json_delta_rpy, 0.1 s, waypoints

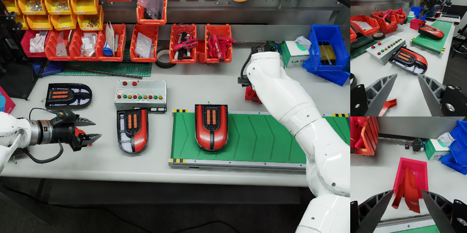R 694 -297 114, 56 -18 -81, -13 -98 13, 61. L 514 272 123, 38 -69 -62, -88 -48 0, 44. Camera -9 -12 965, 56 2 -83, -2 -100 -4

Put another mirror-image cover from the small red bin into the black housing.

{"right": {"position": {"x": 2.1, "y": -2.1, "z": -6.4}, "rotation": {"roll": -0.7, "pitch": 0.1, "yaw": -0.1}, "grip": 0.74}, "left": {"position": {"x": -0.5, "y": 0.7, "z": -1.1}, "rotation": {"roll": 0.0, "pitch": -0.4, "yaw": -0.3}}}
